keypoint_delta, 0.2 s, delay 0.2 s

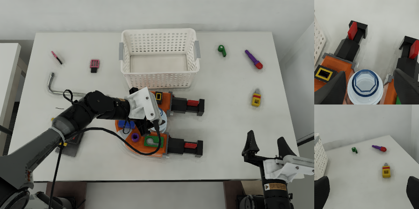R 316 692 182, 10 20 97, 96 23 -15, 88. L 7 695 264, 72 67 19, 26 -1 -96, 56. Camera 856, 1 92 39, 100 -1 0

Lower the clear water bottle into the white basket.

L501502501499501508500499499
